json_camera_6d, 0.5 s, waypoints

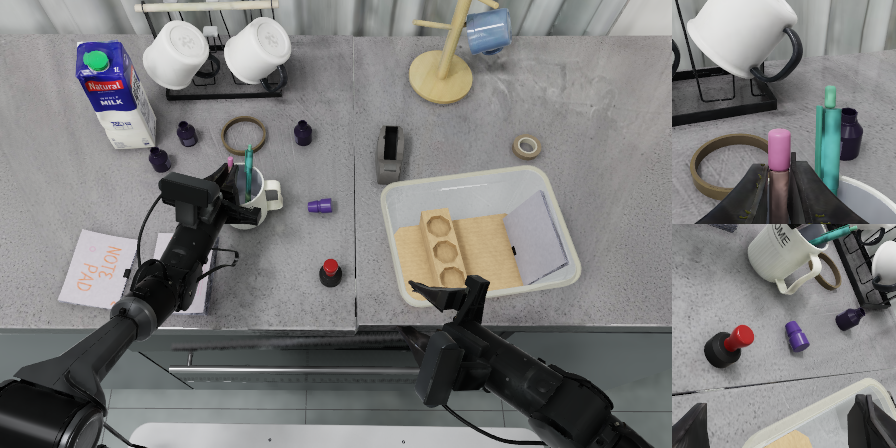R 99 108 680, -62 -37 69, 25 -93 -27, 56. L -171 -81 854, 26 -76 60, 96 24 -11, 8. Camera 849, 1 -44 -90
{"right": {"position": [0.099, 0.108, 0.680], "rotation": [-0.745, -0.002, -0.667, 0.245, -0.931, -0.271], "gripper": 0.056}, "left": {"position": [-0.171, -0.081, 0.854], "rotation": [0.061, -0.606, -0.793, 0.963, 0.244, -0.112], "gripper": 0.008}}

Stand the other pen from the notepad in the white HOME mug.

{"right": {"position": [0.099, 0.108, 0.680], "rotation": [-0.745, -0.002, -0.667, 0.245, -0.931, -0.271], "gripper": 0.056}, "left": {"position": [-0.169, -0.086, 0.846], "rotation": [0.057, -0.583, -0.811, 0.963, 0.246, -0.109], "gripper": 0.000}}
